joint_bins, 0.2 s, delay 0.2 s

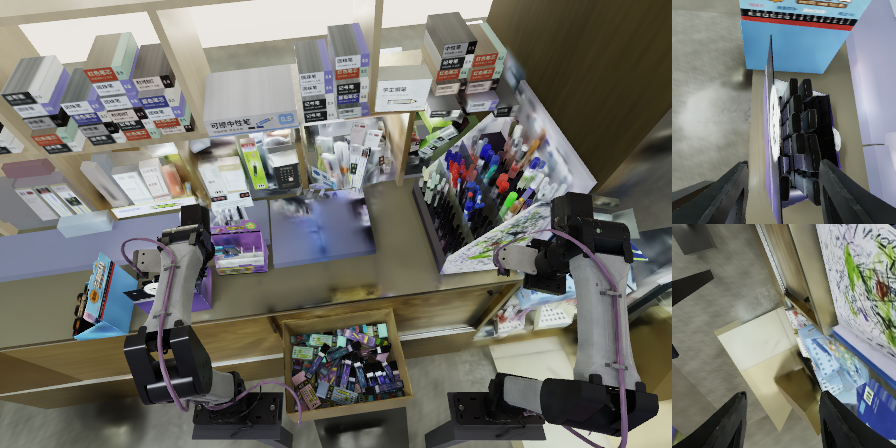R joints -11 75 89 -92 0 -86, 223 -351 283, 21 -4 -98, 95 -24 21, 40. L joints 10 84 71 -66 -42 -86, 259 472 221, 3 68 -73, 98 13 16, 40. Camera -133 43 1016, 56 3 -83, 0 -100 -3

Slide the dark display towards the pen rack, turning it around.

128 128 128 128 128 128 114 129 134 128 127 131 127 115
